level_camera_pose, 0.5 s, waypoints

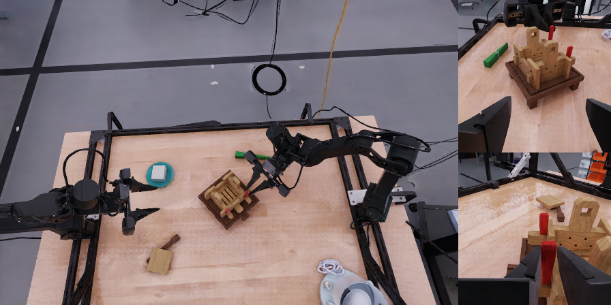R 52 870 300, -73 27 -63, -67 -6 74, 11. L -227 822 259, 90 38 20, 22 0 -98, 59. Camera 996, -1 90 44, 100 1 0
R513718325427527437433494574011 L443705315590538520522500402059

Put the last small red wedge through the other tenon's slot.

R513723325427527437434495575000 L443705315590538520522500402058
